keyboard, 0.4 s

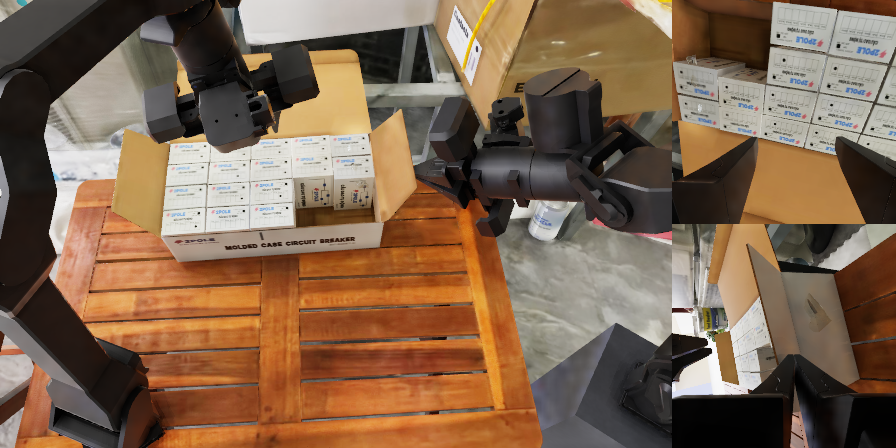R 107 515 378, -76 52 39, 50 85 -16, 0. L -100 477 411, 16 98 10, -96 18 -22, 54. Camera 636, 1 86 51, 100 -1 0

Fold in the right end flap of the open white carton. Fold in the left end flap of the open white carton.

R> a37 r14 s3 k3 l5 L> a112 r14 s26 k3 q13 l10 z32
